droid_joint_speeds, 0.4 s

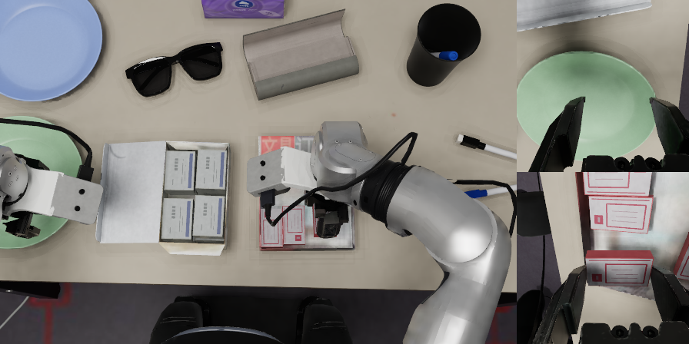R joints -97 -40 99 8 41 48 65, 252 -94 48, -25 -2 -97, 97 3 -25, 53. L joints -97 91 -102 -1 -14 5 -71, 247 272 79, -1 0 -100, -99 17 1, 57. Camera 94 -10 905, 24 1 -97, 3 -100 0

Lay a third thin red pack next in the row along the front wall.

[0.13, 0.07, -0.01, 0.04, -0.02, 0.00, -0.11, 0.54, 0.00, 0.00, 0.00, 0.00, 0.00, 0.00, 0.00, 0.31]
